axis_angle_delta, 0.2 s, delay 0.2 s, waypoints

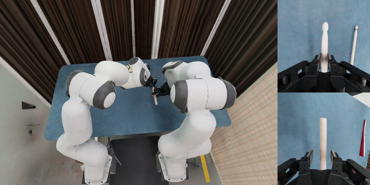R 418 -171 123, -3 63 -78, -4 78 63, 40. L 495 -150 128, 2 -42 -91, 5 -91 42, 14. Camera -169 -24 1135, 52 -1 -86, -4 -100 -1

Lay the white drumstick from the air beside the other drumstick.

right position: -0.1 0.0 0.1; rotation: -0.64 0.75 -0.14 0.6; gripper: 0.0
left rotation: -0.35 -0.61 0.71 0.2; gripper: 0.0
